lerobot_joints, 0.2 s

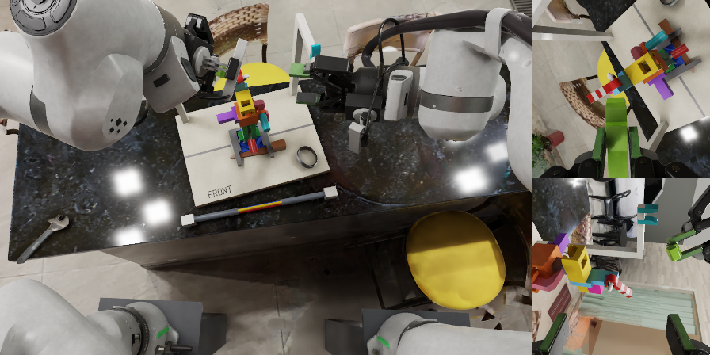R joints -2 -4 9 -143 95 109 132, 471 -25 303, 17 96 -20, 2 20 98, 82. L joints -34 -32 14 -146 3 144 87, 459 125 365, 41 -25 -88, -85 25 -47, 18. Camera 75 5 917, 32 2 -95, 4 -100 -1
{"right_j1.pos": -1.6, "right_j2.pos": -4.3, "right_j3.pos": 8.7, "right_j4.pos": -143.4, "right_j5.pos": 95.5, "right_j6.pos": 109.4, "right_j7.pos": 132.4, "right_grip.pos": 96, "left_j1.pos": -34.0, "left_j2.pos": -31.7, "left_j3.pos": 13.9, "left_j4.pos": -146.4, "left_j5.pos": 3.4, "left_j6.pos": 143.8, "left_j7.pos": 86.9, "left_grip.pos": 21}

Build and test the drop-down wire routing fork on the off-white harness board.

{"right_j1.pos": -5.1, "right_j2.pos": 2.4, "right_j3.pos": 4.9, "right_j4.pos": -138.3, "right_j5.pos": 83.4, "right_j6.pos": 100.1, "right_j7.pos": 127.9, "right_grip.pos": 97, "left_j1.pos": -30.8, "left_j2.pos": -28.8, "left_j3.pos": 8.2, "left_j4.pos": -143.4, "left_j5.pos": 11.4, "left_j6.pos": 139.9, "left_j7.pos": 83.7, "left_grip.pos": 0}
